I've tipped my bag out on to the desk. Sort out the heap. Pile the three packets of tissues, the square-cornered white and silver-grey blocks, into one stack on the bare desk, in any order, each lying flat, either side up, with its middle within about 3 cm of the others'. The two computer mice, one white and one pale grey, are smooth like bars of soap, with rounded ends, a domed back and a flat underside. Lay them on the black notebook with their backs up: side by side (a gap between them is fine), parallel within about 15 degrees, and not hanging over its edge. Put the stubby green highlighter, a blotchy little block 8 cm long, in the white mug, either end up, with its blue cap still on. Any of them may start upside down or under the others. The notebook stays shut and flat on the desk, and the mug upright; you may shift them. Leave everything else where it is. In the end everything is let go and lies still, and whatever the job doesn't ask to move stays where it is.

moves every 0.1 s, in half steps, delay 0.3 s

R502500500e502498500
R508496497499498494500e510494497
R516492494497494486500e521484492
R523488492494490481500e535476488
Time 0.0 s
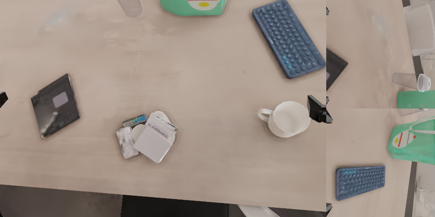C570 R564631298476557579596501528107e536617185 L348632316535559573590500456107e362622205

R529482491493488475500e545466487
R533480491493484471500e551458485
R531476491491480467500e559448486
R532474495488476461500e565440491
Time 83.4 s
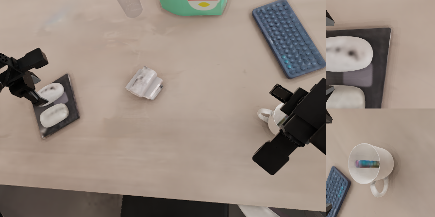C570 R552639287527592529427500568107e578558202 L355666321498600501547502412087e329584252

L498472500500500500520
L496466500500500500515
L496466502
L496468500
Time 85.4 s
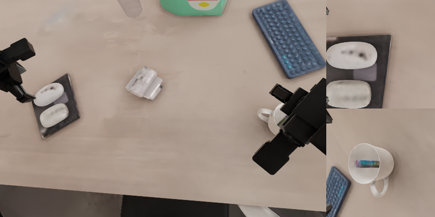C570 R552639287527592529427500568107e578558202 L355655321498600501547502412107e327579252

hold
hold
hold
hold
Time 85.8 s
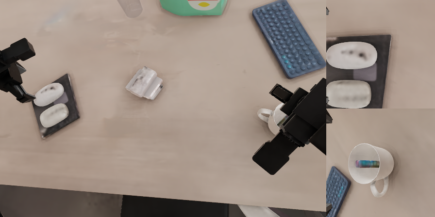C570 R552639287527592529427500568107e578558202 L355655321498600501547502412107e327579252

done
